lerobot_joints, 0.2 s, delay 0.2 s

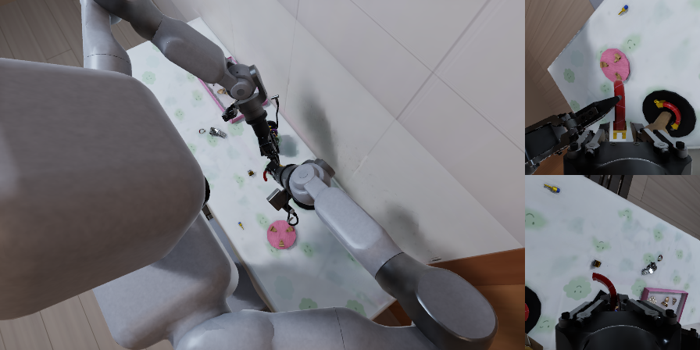R joints 37 62 -88 114 -22 11 -27, 331 125 235, 1 58 -82, -28 79 55, 9. L joints -58 -32 122 -110 66 -26 -24, 366 114 238, 0 -70 -72, 49 62 -61, 29. Camera 107 -174 1105, 21 31 -93, 83 -56 0
{"right_j1.pos": 36.6, "right_j2.pos": 61.8, "right_j3.pos": -88.5, "right_j4.pos": 114.2, "right_j5.pos": -21.9, "right_j6.pos": 10.9, "right_j7.pos": -26.9, "right_grip.pos": 10, "left_j1.pos": -58.1, "left_j2.pos": -31.7, "left_j3.pos": 122.3, "left_j4.pos": -110.0, "left_j5.pos": 65.6, "left_j6.pos": -26.5, "left_j7.pos": -23.9, "left_grip.pos": 33}

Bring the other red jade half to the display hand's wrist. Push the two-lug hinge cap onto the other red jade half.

{"right_j1.pos": 36.6, "right_j2.pos": 61.8, "right_j3.pos": -88.5, "right_j4.pos": 114.2, "right_j5.pos": -21.9, "right_j6.pos": 10.9, "right_j7.pos": -26.8, "right_grip.pos": 0, "left_j1.pos": -63.6, "left_j2.pos": -27.7, "left_j3.pos": 123.9, "left_j4.pos": -110.4, "left_j5.pos": 67.8, "left_j6.pos": -31.3, "left_j7.pos": -26.4, "left_grip.pos": 34}
